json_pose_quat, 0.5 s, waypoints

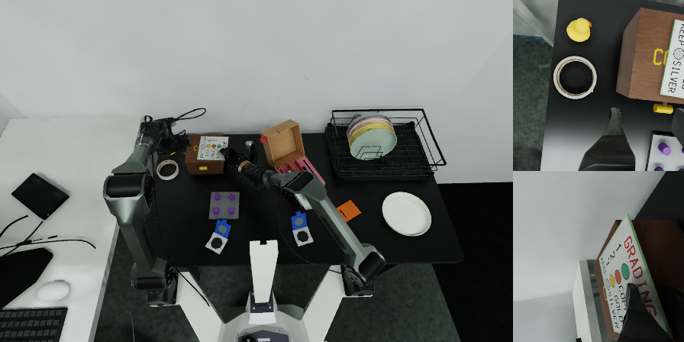R 509 122 100, 73 61 -30, -21 -21 -95, 21. L 461 291 191, 29 -4 -96, 8 -100 6, 51. Camera -167 10 1078, 51 -2 -86, -5 -100 -1
{"right": {"position": [0.509, 0.122, 0.100], "rotation": [0.534, -0.734, 0.331, -0.257], "gripper": 0.021}, "left": {"position": [0.461, 0.291, 0.191], "rotation": [0.026, 0.988, 0.042, 0.147], "gripper": 0.051}}

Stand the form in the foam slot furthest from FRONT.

{"right": {"position": [0.508, 0.122, 0.101], "rotation": [0.533, -0.734, 0.331, -0.261], "gripper": 0.001}, "left": {"gripper": 0.050}}
